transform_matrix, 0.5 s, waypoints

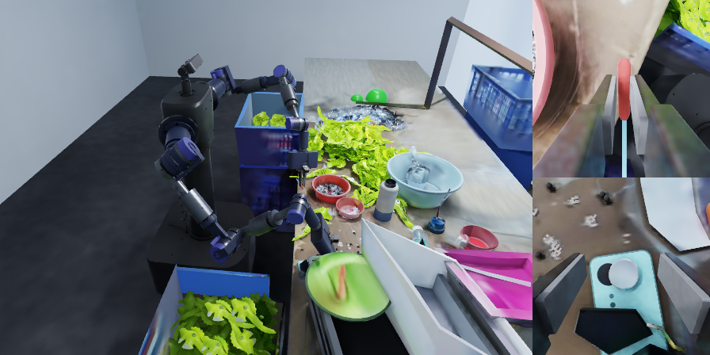R 660 -544 77, 49 2 -87, 1 -100 -1, 53. L 521 -71 85, 2 -36 -93, -91 -39 13, 10. Camera 494 -1560 1135, -9 82 -56, 99 11 0
right matrix: 0.873 0.005 0.487 0.660 -0.002 -1.000 0.015 -0.544 0.487 -0.015 -0.873 0.077; gripper: 0.053
left matrix: 0.416 -0.909 0.021 0.521 -0.844 -0.394 -0.362 -0.071 0.338 0.133 -0.932 0.085; gripper: 0.010

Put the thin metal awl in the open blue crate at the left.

right matrix: 0.873 0.006 0.488 0.660 -0.002 -1.000 0.016 -0.544 0.488 -0.015 -0.873 0.077
left matrix: 0.141 -0.941 -0.307 0.460 -0.911 -0.002 -0.413 0.088 0.388 0.337 -0.858 0.117; gripper: 0.000
